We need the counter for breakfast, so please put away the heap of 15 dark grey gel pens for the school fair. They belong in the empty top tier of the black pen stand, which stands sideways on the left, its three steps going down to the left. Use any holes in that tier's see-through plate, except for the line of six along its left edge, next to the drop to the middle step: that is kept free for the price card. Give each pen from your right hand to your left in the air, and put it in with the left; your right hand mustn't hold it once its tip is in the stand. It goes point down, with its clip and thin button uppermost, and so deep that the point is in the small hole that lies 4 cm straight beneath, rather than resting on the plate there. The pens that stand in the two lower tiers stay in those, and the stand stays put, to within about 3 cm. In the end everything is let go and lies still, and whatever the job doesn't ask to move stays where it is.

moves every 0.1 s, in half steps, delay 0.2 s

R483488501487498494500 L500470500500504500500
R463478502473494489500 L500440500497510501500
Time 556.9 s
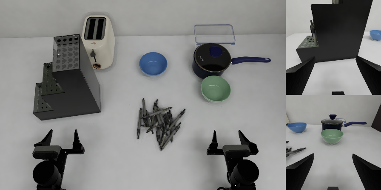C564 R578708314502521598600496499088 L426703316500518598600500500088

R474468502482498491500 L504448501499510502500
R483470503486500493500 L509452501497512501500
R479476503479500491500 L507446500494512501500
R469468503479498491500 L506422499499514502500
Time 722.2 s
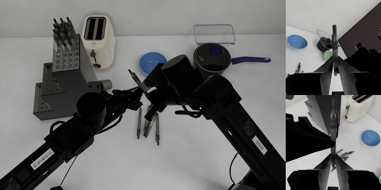C564 R503655324445576534559506580010 L502648329570524568562432460010

R501500498501500498510
R500502500500500500506
hold
hold
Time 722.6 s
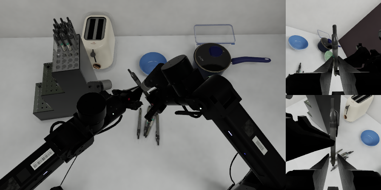C564 R503655325446577535560506580019 L501648330569524569562432461010

hold
R510486492 L490492508
R519472486 L478484519
R527492489502490489500 L471458519507504507491
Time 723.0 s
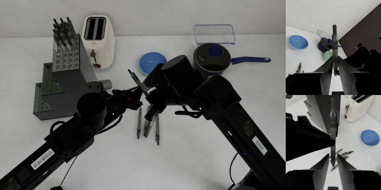C564 R503655324446577535560506580019 L501649330569524569562432461010

R529522493504480479500 L472440513513506516491
R521532497504482479500 L482452505513506516491
R513538502504480479500 L477458509514504519491
R511546505506476477500 L469456518514504522491
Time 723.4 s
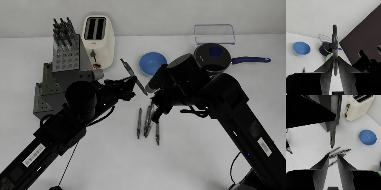C564 R507654323448579533555500584019 L496640334568523570565436458010

R510544507504478479500 L473458515514504519491
R510546507506478480500 L470458516514506519491
R510548507506476480500 L465454520515506520491
R508540510505478482500 L468462519514504519491
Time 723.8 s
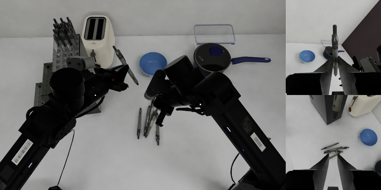C564 R509663324455585528540491591019 L490629337567523571570449451010

R507544512506474480500 L464468517514504519491
R509556511507470476500 L457468517514506519491
R508564513505466474500 L450474517514506519491
R507564514503464473500 L451482513514506519491
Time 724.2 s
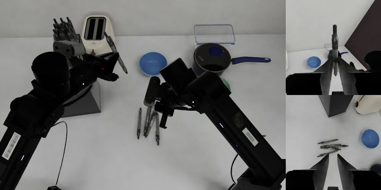C564 R510672325462589524523484596019 L482621342565523573575462446010

R508564513502462475500 L450492507512506518491
R509566511502462475500 L449496504512506518491
R509564511501462477500 L447502503512506518491
R507564512500460476500 L448504502513506516491
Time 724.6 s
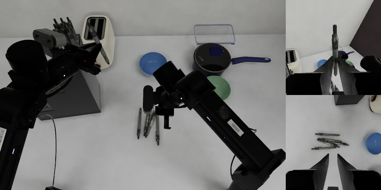C564 R512684328471594517498481598019 L471619346563524574578474443010

R506564509498460477500 L450508500513508516491
R508566506497460476500 L450512500513508516491
R508564506496460478500 L450514503513506516491
R510566507495460479500 L451512505513506516491
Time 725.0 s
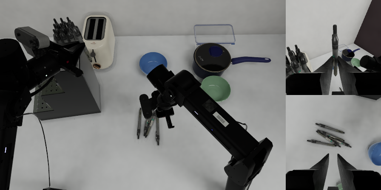C564 R512696330481598511471484594019 L460620347562524575578487439010

R508566506492460480500 L453512512512506515491
R508564503492460480500 L457514514511506512491
R506542499494474487500 L474512509506504506491
R505534496495478489500 L490508515502504504491
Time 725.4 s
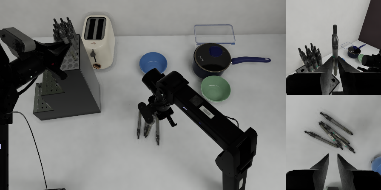C564 R513708332492600504448492585019 L450622349560524576579498438010

R505534496492478490500 L497506522
R504540493492476487500 L498508525
R504530493492480490500 L499508519
R504516493494470494500 L503504514
